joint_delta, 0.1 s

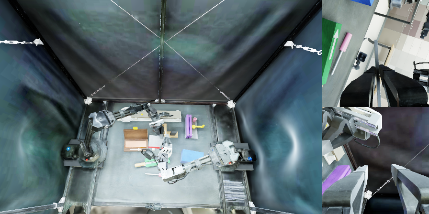R joints 20 22 -11 -71 107 29, 49 -40 306, 97 0 -24, 24 -22 95, 31. L joints 34 29 -6 -67 83 7, 82 -13 191, -80 -45 -40, -20 -42 88, 4. Camera -218 -1 1239, 44 -1 -90, 2 -100 2

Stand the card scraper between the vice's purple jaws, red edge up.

R529541487457508549499 L522540473426535513496
